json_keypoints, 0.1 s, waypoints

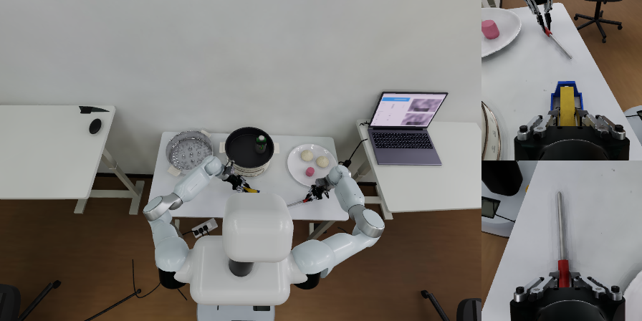R 447 -400 21, -9 33 -94, 97 25 -1, 17. L 473 -55 90, -17 -67 -72, -97 25 -1, 22. Camera -128 10 1465, 50 -1 -86, 0 -100 1
{"right": {"points": [457.8, -440.4, 133.4, 429.0, -404.8, 21.0, 464.6, -395.7, 20.7]}, "left": {"points": [492.9, 25.6, 176.7, 452.3, -49.8, 90.0, 493.0, -60.3, 90.3]}}

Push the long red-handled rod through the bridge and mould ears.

{"right": {"points": [447.2, -419.6, 179.1, 432.8, -379.1, 66.7, 452.6, -376.7, 66.8]}, "left": {"points": [493.0, 25.4, 167.8, 463.0, -52.5, 81.0, 482.4, -57.5, 81.1]}}
